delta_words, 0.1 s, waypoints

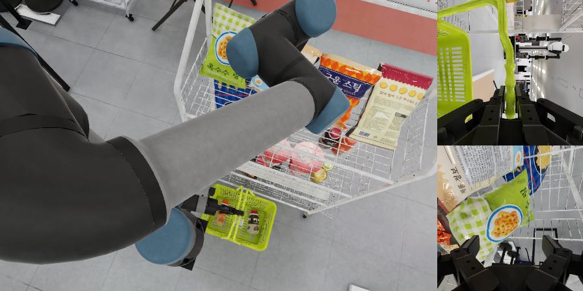R 68 603 495, -34 83 44, -54 21 -82, 84. L 94 1265 124, 97 12 -20, 11 -99 -2, 12. Camera 1710, 0 94 33, 100 0 0

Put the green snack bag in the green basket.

R right 1 up 4 away 71 tipnear 1 cw 2 tipleft 1 open 1 L right 0 tipleft 1 close 12
